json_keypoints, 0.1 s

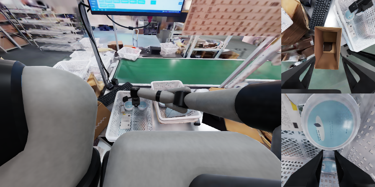R 487 92 76, -1 -1 -100, 100 7 -1, 32. L 310 438 348, 30 -15 -94, -44 -90 1, 77. Base. Camera 64 62 677, 69 -1 -73, 0 -100 2
{"right": {"points": [487.7, 93.2, 196.2, 461.1, 90.1, 76.4, 512.7, 93.7, 76.0]}, "left": {"points": [273.7, 456.7, 460.6, 288.6, 394.5, 348.0, 331.1, 482.0, 347.4]}, "base": [0.0, 0.0, 0.000]}

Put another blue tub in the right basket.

{"right": {"points": [488.2, 86.9, 223.1, 441.7, 84.1, 103.1, 534.7, 89.8, 103.1]}, "left": {"points": [273.6, 456.7, 460.6, 288.5, 394.2, 348.0, 331.2, 482.3, 347.3]}, "base": [0.0, 0.0, -0.001]}
